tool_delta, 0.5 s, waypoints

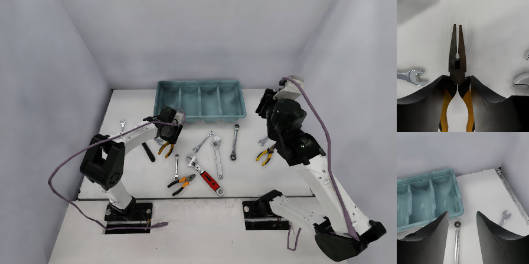R 261 475 433, 18 13 98, 98 7 -19, 39. L -128 797 446, 20 89 40, 90 0 -43, 36. Camera 852, 1 85 53, 100 -1 0

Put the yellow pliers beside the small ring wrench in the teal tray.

R456465481497489498499 L544497424505510494464
